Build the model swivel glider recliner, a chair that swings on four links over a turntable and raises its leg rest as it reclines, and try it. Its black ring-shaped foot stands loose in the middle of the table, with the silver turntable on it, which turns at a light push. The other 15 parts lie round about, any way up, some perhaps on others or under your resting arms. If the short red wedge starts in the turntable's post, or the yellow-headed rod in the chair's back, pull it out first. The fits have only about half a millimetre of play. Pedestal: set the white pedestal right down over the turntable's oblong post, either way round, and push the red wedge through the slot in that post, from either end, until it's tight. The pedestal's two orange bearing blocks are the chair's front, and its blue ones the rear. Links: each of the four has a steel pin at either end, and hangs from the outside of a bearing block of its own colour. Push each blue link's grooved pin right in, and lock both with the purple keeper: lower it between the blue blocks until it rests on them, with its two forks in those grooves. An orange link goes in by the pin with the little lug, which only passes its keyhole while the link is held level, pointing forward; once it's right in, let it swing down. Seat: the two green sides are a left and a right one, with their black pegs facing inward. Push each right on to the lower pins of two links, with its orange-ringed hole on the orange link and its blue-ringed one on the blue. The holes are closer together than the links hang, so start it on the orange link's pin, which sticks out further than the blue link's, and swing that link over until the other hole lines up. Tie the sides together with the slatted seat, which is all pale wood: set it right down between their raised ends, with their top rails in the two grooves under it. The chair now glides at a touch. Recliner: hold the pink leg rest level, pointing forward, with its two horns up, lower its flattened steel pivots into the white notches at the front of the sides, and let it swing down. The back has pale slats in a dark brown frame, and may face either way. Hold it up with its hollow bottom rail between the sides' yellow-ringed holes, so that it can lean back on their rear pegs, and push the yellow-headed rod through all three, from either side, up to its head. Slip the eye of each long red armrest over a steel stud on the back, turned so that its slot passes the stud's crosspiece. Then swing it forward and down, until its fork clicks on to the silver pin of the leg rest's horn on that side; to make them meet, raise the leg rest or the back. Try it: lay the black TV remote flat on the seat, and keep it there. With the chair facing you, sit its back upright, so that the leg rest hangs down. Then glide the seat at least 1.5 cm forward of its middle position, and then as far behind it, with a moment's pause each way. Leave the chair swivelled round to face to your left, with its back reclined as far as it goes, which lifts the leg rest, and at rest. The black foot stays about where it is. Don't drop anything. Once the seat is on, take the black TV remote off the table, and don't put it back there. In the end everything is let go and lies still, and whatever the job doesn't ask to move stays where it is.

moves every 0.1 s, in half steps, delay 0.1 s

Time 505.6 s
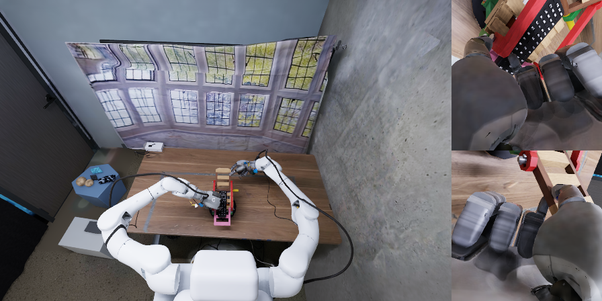C549 R507768429428552453499432427009e591714340 L481771373499591542600500502033e382702321

L495412505493480491485
L500430530487472488493
L507446541486470486500
L502466549484466486500
L501476542482466486500
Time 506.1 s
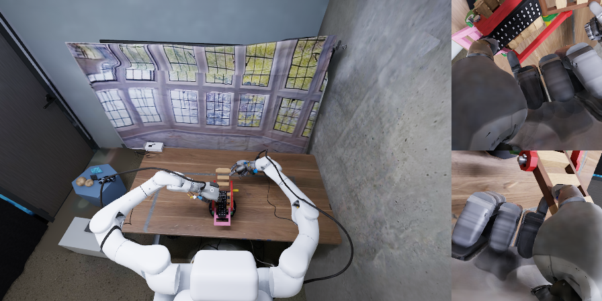C549 R507768429428552453499432427009e591714340 L482755378501595531596491525019e380698319

L495490542479466487500
L491496541477468489500e502516498
L487506539475468489500e502518498
L490510535475468487500
L486516531475470489500
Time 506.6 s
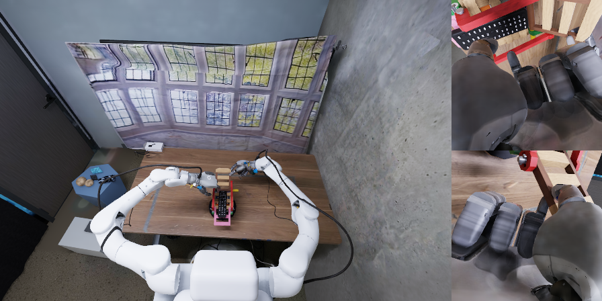C549 R507768429428552453499432427009e591714340 L481753387505599515586488550019e380699319

L481520528475470491500
L477526527473470491500
L473528525473470491500
L471532523471470492500
L470534519471470492500
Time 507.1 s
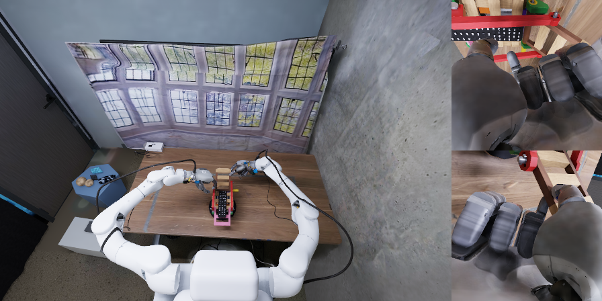C549 R507768429428552453499432427009e591714340 L476758394514599492567497574019e380702318

L470538515471472492500
L467540510469472492500
L467544506469474490500
L465548504469474490500
L466554500467474492500
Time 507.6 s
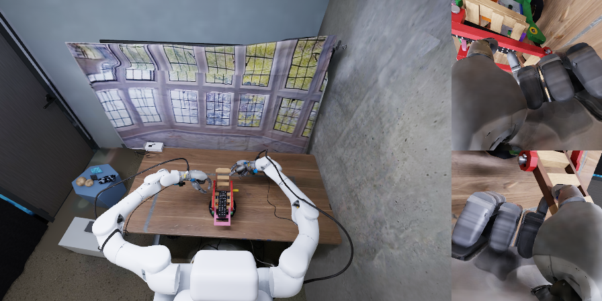C549 R507768429428552453499432427009e591714340 L470766397527592471549513586019e380705316

L466558498467474492500
L468558494469478490500e503530490
L473556493473482493500e503532492
L481548494479486493500
L491528495488492497500
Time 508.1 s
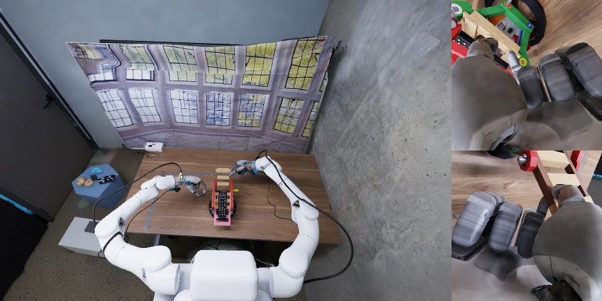C549 R507768429428552453499432427009e591714340 L463779396539581456535532588019e380710315

L493520495490494497500
L493520495490494497500
L491526495490492497500
L493522495490494497500
L493518495490494497500
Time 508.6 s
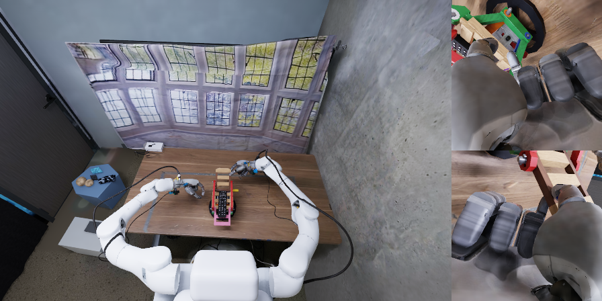C549 R507768429428552453499432427009e591714340 L461782396543576452532536588019e380712315

L492518497492494497500
L492518497492496499500
L494518497492496499500
L498510498
L498506498
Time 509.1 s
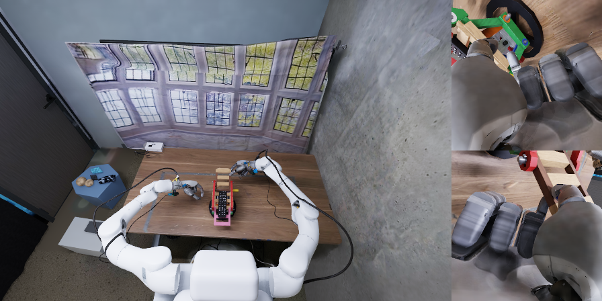C549 R507768429428552453499432427009e591714340 L460786395547572449529541586019e381713315

hold
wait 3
R496496498504498497493
R492494497507498495493
R487490494512492497493
R483488490518484500493
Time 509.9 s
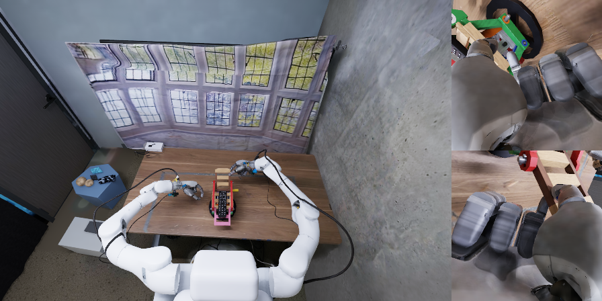C549 R505767428431555454500435424009e592714339 L460786395547572449529542586019e381713315

R479486487524480501493
R480484483526478503493
R482486482528478505493
R484488482528478505493
R484488480526478505493
